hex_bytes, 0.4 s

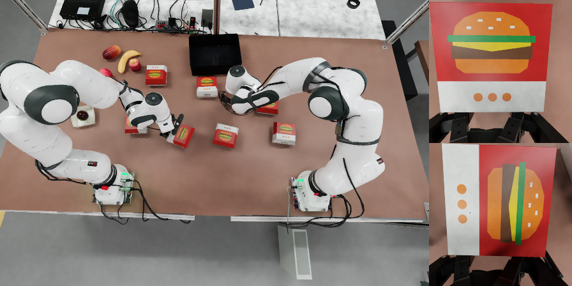R 109 1119 581, 1 100 0, 84 0 -54, 60. L -244 1115 426, 0 100 -2, -35 -2 -94, 59. Camera 1133, 1 95 30, 100 -1 0

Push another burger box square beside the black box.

8A39188058087F14605358A89207FA7FD7FF45658A
